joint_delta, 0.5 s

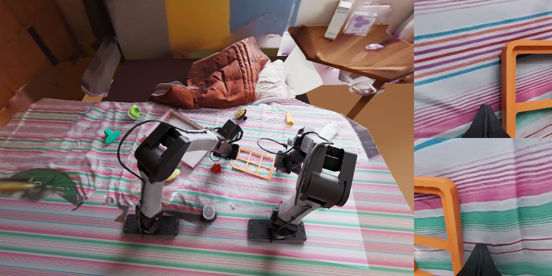R joints -20 91 46 -44 -15 -1, 240 -269 17, 9 24 -97, -31 -91 -26, 0. L joints -43 111 65 -19 5 -27, 305 -72 16, 24 -35 -90, -32 -91 26, 0. Camera -160 4 842, 56 4 -83, 4 -100 -2

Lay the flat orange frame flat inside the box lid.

R556496502509499560500 L462517530491480463500
